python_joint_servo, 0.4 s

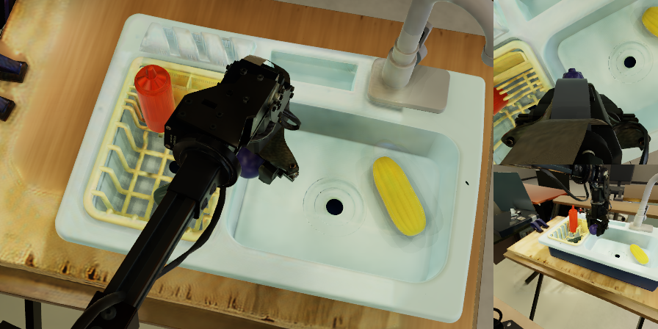R joints -10 15 -6 2 72 14, 382 -65 79, 10 -1 -99, -44 -90 -4, 33. Camera 107 -125 718, 38 9 -92, 24 -97 0
arm.servo_j([-0.179, 0.256, -0.110, 0.039, 1.258, 0.247])
arm.gripper.move(0.033)

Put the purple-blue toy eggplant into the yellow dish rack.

arm.servo_j([0.055, 0.112, 0.063, -0.115, 1.161, 0.671])
arm.gripper.move(0.000)
